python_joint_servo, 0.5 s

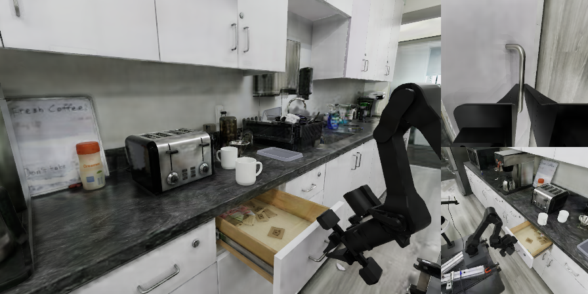R joints -14 128 19 58 -11 77, 307 -42 -123, 65 4 -76, -76 -4 -65, 6. Camera 74 520 325, 77 -60 -23, -62 -79 -3
arm.servo_j([-0.251, 2.227, 0.325, 1.019, -0.199, 1.336])
arm.gripper.move(0.006)

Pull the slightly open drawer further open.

arm.servo_j([-0.366, 2.098, 0.139, 0.906, -0.225, 1.200])
arm.gripper.move(0.000)
